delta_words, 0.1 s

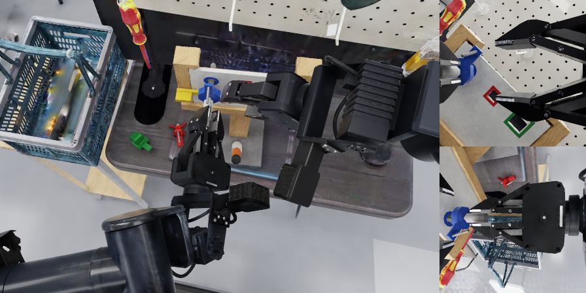R 32 506 251, -65 68 35, -70 -71 7, 51. L -20 558 247, 10 0 99, 71 70 -8, 15. Camera 857, 0 94 33, 100 0 0

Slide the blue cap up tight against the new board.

R right 0 tipaway 0 open 1 L right 1 away 18 tipaway 0 close 15
